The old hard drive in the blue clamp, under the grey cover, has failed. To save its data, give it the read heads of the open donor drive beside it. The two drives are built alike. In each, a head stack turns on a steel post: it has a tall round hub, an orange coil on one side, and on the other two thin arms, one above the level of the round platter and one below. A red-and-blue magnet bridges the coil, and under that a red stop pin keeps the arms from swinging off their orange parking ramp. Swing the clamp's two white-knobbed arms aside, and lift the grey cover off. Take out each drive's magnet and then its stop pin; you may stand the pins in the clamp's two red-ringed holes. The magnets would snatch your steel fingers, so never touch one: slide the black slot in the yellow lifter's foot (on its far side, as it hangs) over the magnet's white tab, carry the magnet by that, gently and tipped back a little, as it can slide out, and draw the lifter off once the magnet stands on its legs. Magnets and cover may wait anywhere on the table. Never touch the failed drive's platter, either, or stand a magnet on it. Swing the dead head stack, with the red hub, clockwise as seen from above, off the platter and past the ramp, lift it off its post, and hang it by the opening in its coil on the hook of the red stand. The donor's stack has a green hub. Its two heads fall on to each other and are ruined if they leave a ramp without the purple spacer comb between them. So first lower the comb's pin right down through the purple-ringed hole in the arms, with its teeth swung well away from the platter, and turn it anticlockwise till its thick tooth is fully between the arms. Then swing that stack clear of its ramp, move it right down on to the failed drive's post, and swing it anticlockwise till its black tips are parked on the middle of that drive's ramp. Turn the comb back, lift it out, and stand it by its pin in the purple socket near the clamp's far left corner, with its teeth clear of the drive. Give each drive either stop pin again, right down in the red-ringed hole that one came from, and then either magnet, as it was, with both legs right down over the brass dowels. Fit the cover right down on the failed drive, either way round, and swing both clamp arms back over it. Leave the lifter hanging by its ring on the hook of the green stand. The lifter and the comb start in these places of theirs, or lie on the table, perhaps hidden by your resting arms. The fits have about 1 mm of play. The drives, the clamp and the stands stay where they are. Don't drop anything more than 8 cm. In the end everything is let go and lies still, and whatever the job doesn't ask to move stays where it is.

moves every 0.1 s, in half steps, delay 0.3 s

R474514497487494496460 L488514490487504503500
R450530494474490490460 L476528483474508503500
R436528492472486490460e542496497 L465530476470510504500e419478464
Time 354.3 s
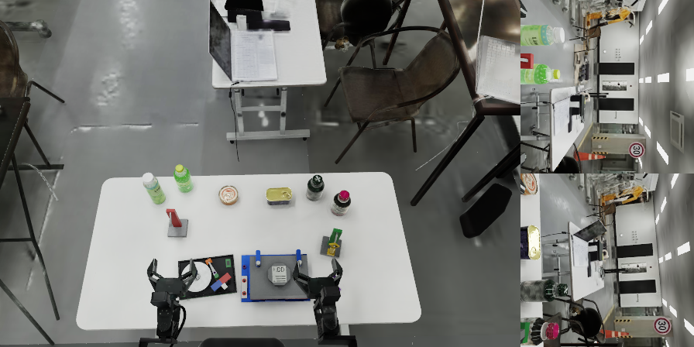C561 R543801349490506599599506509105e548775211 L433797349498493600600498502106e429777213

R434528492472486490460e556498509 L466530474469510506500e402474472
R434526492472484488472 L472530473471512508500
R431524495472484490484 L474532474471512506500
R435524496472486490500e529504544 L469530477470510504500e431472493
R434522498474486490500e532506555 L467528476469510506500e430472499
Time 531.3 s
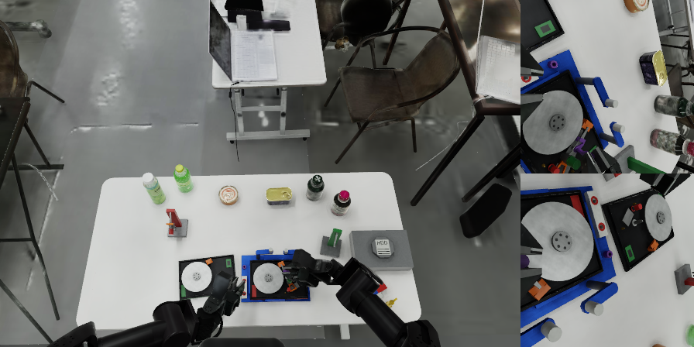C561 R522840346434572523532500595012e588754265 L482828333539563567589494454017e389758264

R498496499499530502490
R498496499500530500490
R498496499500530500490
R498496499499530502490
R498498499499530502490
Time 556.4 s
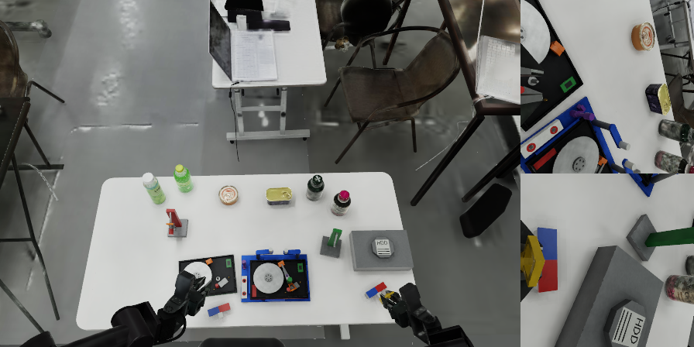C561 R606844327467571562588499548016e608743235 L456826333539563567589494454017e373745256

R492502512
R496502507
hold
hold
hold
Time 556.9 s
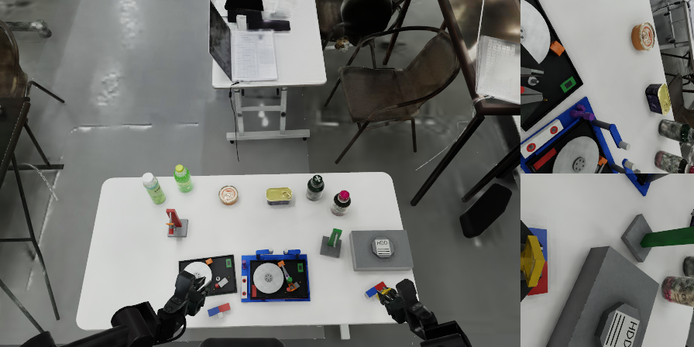C561 R604844330467571562588499548016e607745236 L456826333539563567589494454017e373745256

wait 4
R499496502502496501490
R499494504503494503490
R501494498
R503496490503500503490
R503490488505500504490
R504486493507502504490
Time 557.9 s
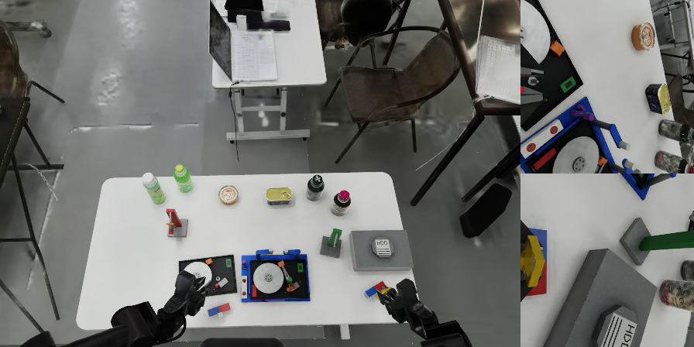C561 R604844330464570562586499551016e606745237 L456826333539563567589494454017e373745256

R505476495512502508490
R505468495516500509490
R481468501511500505490
R452468507
R443468509
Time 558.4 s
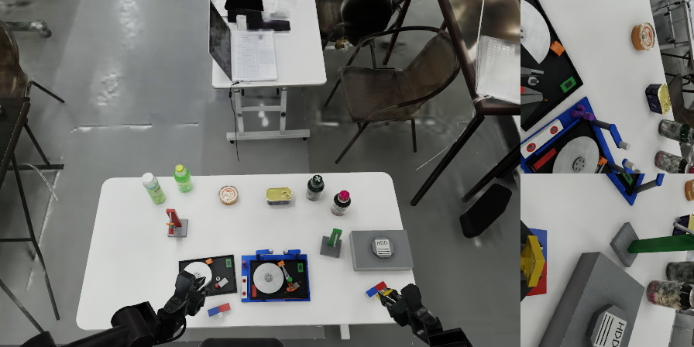C561 R604840328461564567586500551016e607744234 L456826333539563567589494454017e373745256

R441472504500496500490
R435472502
R442476500
R440484498500496500490
R432486497
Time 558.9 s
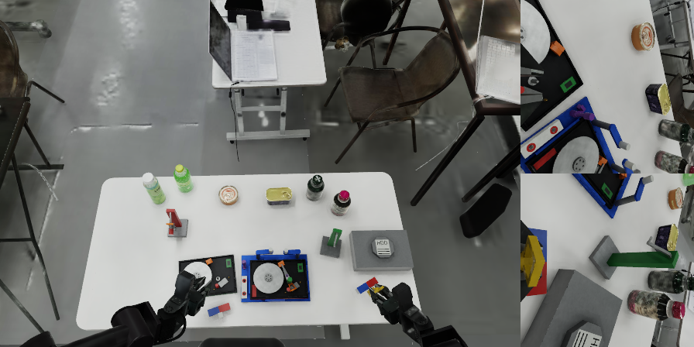C561 R593833330461561569586499551016e610739232 L456826333539563567589494454017e373745256

R440486500
R438490499498496501490
R432494499
R439490503
R437494503
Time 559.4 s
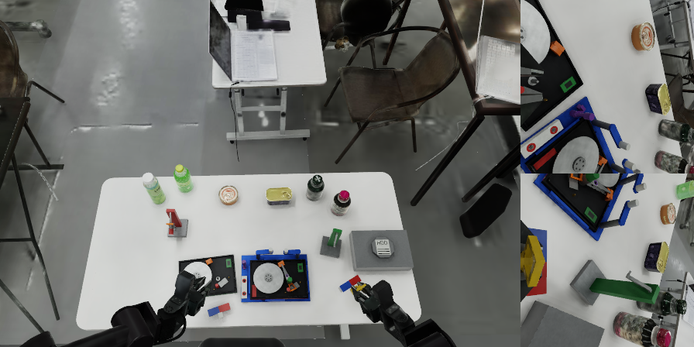C561 R578830330460562568585499552016e612737231 L456826333539563567589494454017e373745256

R431498503500498500490
R434496504
R436496505501496502490e484528498
R430500505e480534498
R439498503
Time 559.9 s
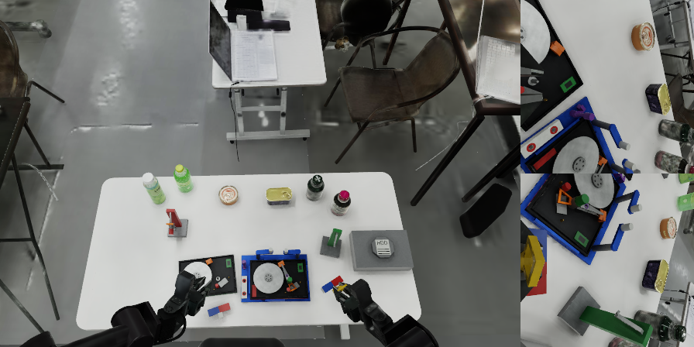C561 R563830330459563566585499553016e610739232 L456826333539563567589494454017e373745256

R438500505500498500490
R432504506
R432500504
R441502504501498502490
R449504504
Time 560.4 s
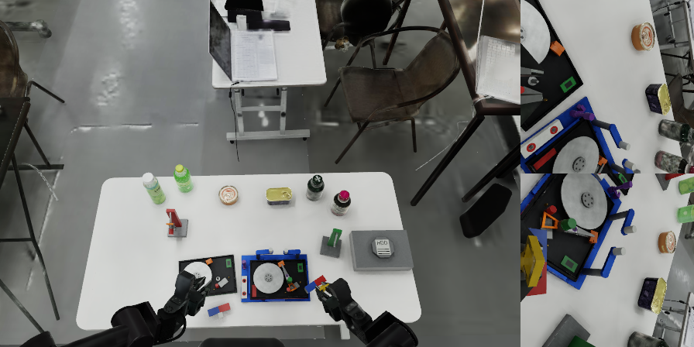C561 R548831330459564565584498555016e606746233 L456826333539563567589494454017e373745256

R451502503
R462500504500498500490
R470500502
R484504504
R493512502
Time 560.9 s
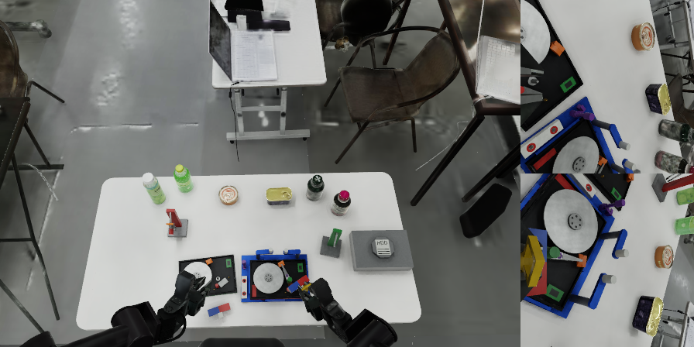C561 R535833331458564565583499556016e601752234 L456826333539563567589494454017e373745256

R499514502
R498512501
R498512501
R498514499
R500510500
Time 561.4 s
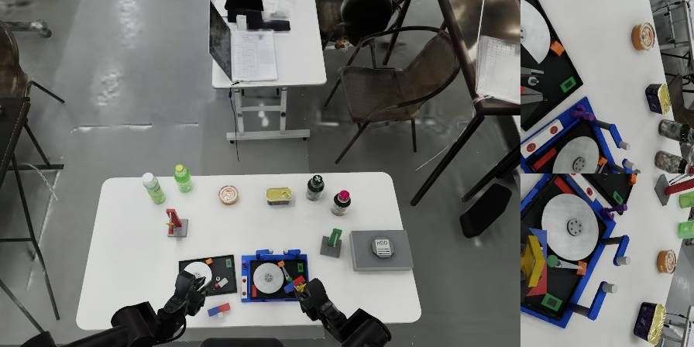C561 R533835331457564564583498556016e599755235 L456826333539563567589494454017e373745256

hold
hold
R499496502
R499496502
hold
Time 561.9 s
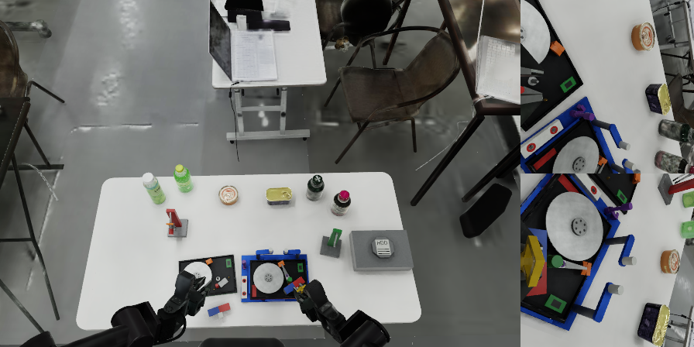C561 R533838331457564564583499556016e597756235 L456826333539563567589494454017e373745256

R499504502498498499490
R499510504494498498490
R499514504494500498490
R497512503494500498490
R498514499493500496490
R499508502
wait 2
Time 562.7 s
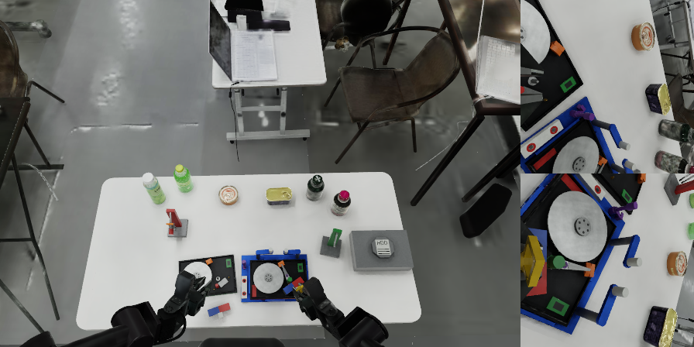C561 R532840332458567561582500557016e597757237 L456826333539563567589494454017e373745256

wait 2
R506506487
R509510476498500499490
R508510477
R507506481
R507502481
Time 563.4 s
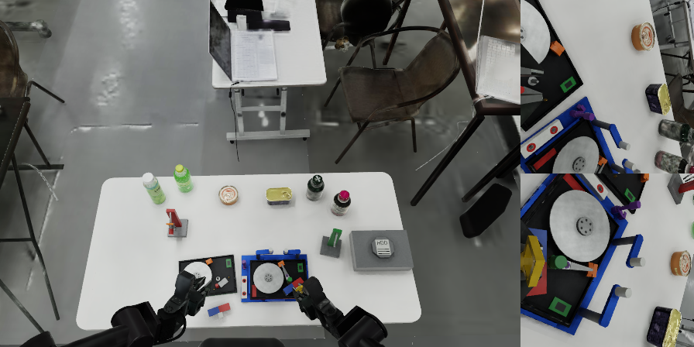C561 R533841331458568561582500557016e596757237 L456826333539563567589494454017e373745256

R507504483
R506502487
R508500488
R510500486
R510500486
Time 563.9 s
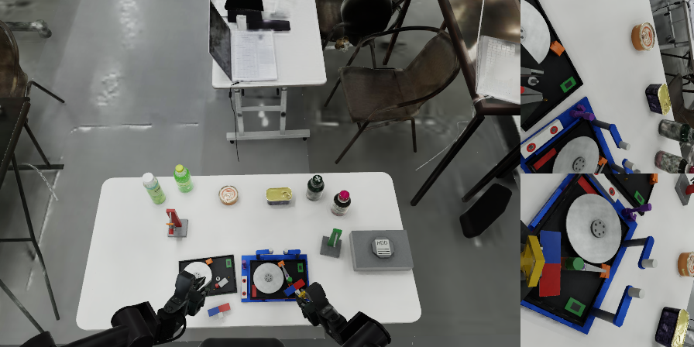C561 R535842327458568560582500557016e598755235 L456826333539563567589494454017e373745256

R508500488
R505500491
R503500497
hold
hold
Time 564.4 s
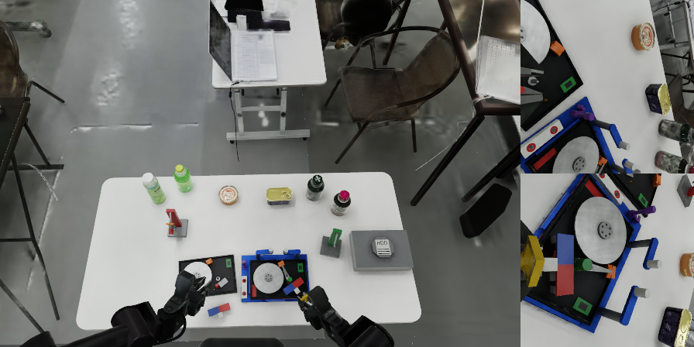C561 R536843324458568560582500557016e599754234 L456826333539563567589494454017e373745256

R473494492498504499490 L492500500
R444488484498506499490 L484498499
R421484478499506502490 L477498500
R447492481 L484500499
R445494480498504501490 L485500500
R439494481498506499490 L482498499
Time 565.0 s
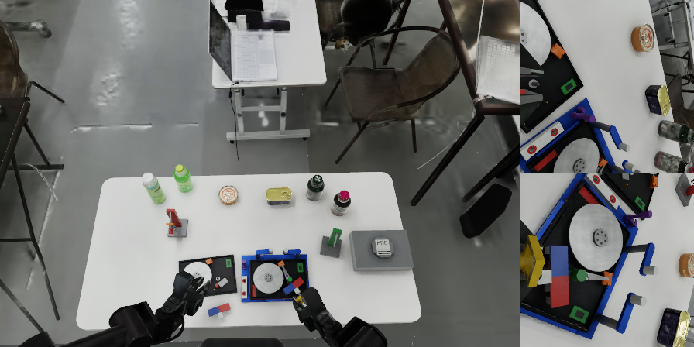C561 R530841323461569561584499554016e598756233 L454826333539563567589494454017e372744255

R418490475499506504490 L477498500
R445494480 L484500499
R445498480498504501490 L484500499
R439500481499506498490 L480500498
R418496475499506502490 L475500499
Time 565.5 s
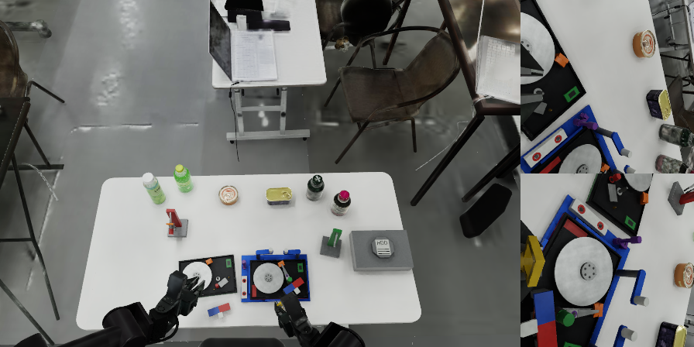C561 R516839319464569563587500550016e591762232 L450825333539563567589494454017e370741254

R447496483 L484500499
R449500481498504501490 L483500501
R443504482499506498490 L479500500
R422504476498506501490e432532483 L475500501
R451504482e454522485 L484500499
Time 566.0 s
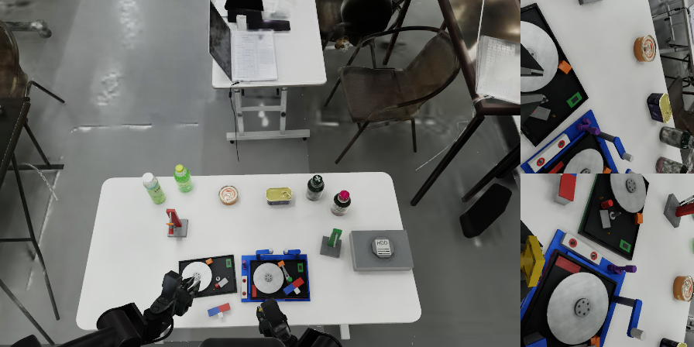C561 R502839315468570564589500545016e582768230 L447825333539563567589494454017e369740253

R451508482498506501490 L484500499
R445512482501508498490 L479500500
R422514474498506499490 L475500501
R447510481 L481500501
R452510484498504499490 L484500499
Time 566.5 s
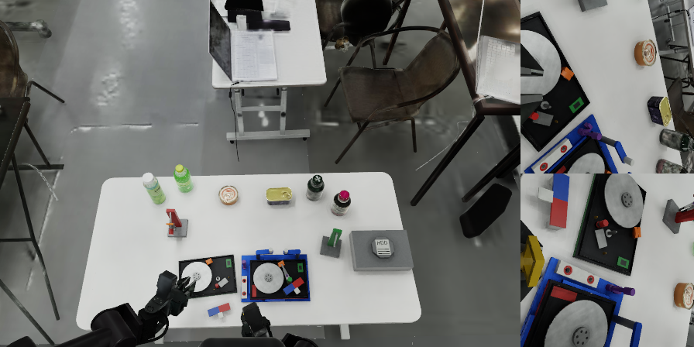C561 R489839311472570566592499540016e571773228 L443825333539563567589494454017e368738252

R458514486500506500490 L485500500
R451510482 L484500499
R465512484498504499490 L485500500
R470508489 L487500501
R474506490e485502515 L489500501
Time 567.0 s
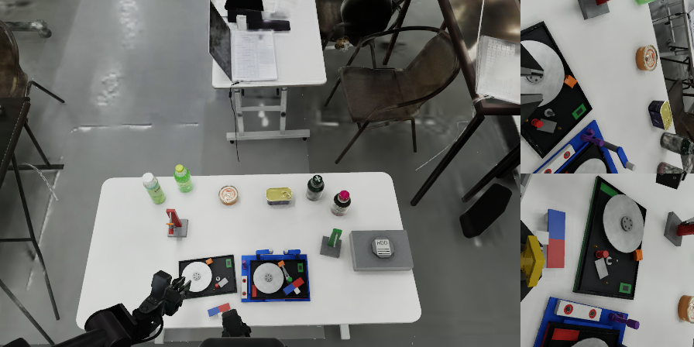C561 R475842307475570566594500535016e558776227 L439825333539563567589494454017e366736251

R481506493e493502519 L492500500
R491504504 L487500501
R496502507 L484500499
R495502509 L479500500
R495502509 L482500499
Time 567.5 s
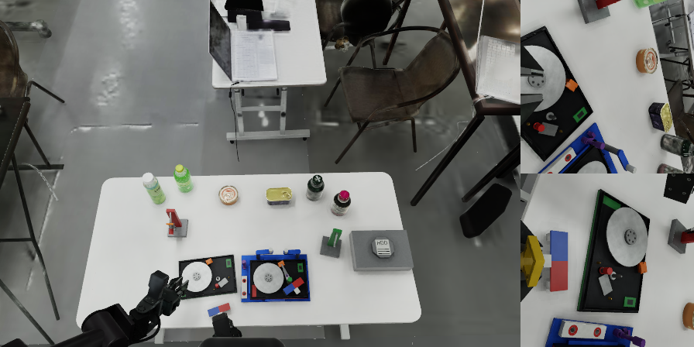C561 R469844305476571566594500534016e554777229 L437824333539563567589494454017e366735251

R496502507e502500523 L485500500
R499500504e505500520 L492500500
L496500501
hold
hold
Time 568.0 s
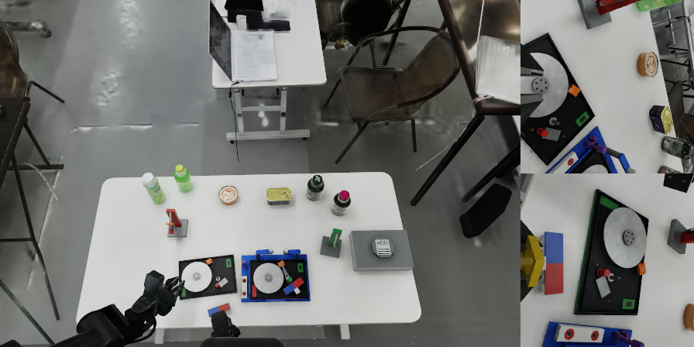C561 R468844307476571566594501533016e553777231 L434824333539563567589494454017e365733250

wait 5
R498502506
R497502510500502500490
R494500513
R494498515
R496500515e499500527
R496502515e502498530
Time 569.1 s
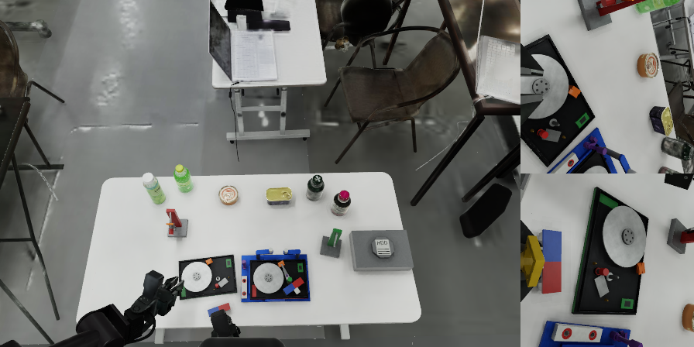C561 R468844308477571566594500533016e553777233 L434824333539563567589494454017e365733250

R497500518
R496500515
R492500512
R494500507
hold
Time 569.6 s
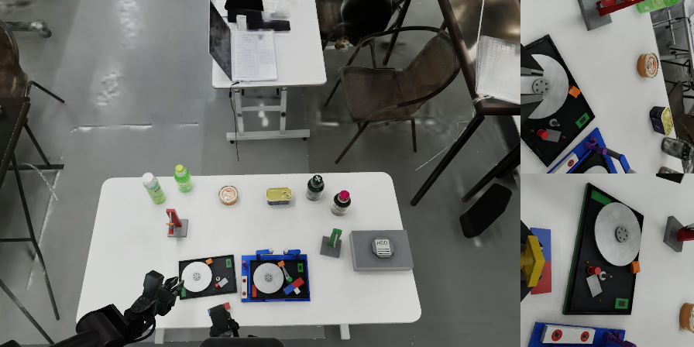C561 R467844312477571567594500533016e552777237 L434824333539563567589494454017e365733250

Re504498509
Re504498509
hold
hold
hold
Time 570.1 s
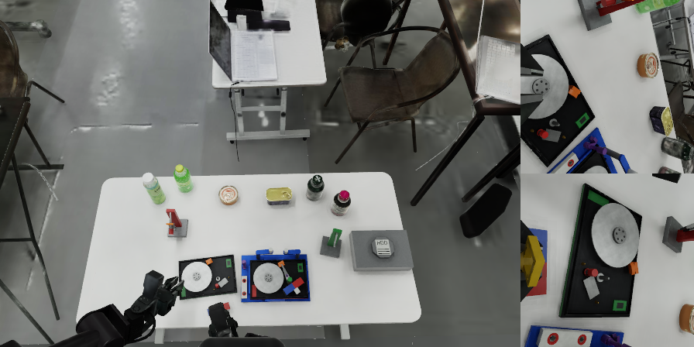C561 R466844313477571566594500533016e552777239 L434824333539563567589494454017e365733250

hold
R499500496500502500490
R500498494502504501490
R498494491
R497492489504500501490
R498486493508500502490
R500484494509500505490e517498505
